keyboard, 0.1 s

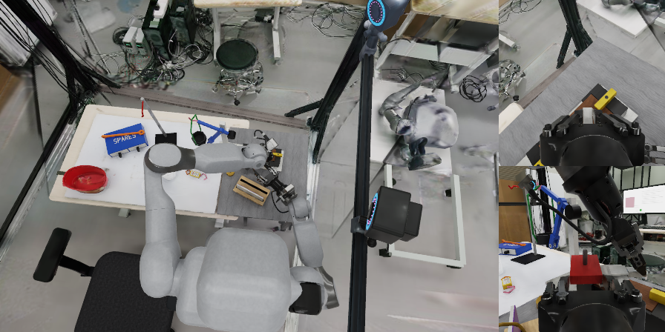R 54 1151 444, -63 18 75, 77 3 64, 52. L 118 1150 525, 30 84 46, 62 20 -76, 16. Camera 1294, 1 93 36, 100 -1 0

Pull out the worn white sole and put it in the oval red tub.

R> x41 L> d5 w5 x16
